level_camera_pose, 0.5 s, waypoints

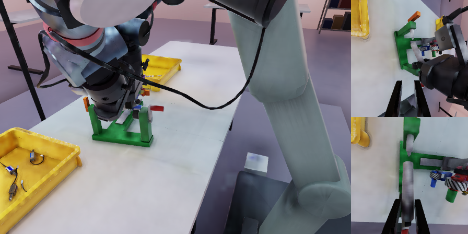R -151 378 673, -6 99 16, 14 -15 98, 24. L -163 330 568, -3 79 61, 30 -58 76, 21. Camera 538, 0 54 84, 100 1 0
R462595418494599516514485598024 L459583392497579561530442576021

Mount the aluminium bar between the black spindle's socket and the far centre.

R461595419488598517515485598000 L458581386497579561530442576021
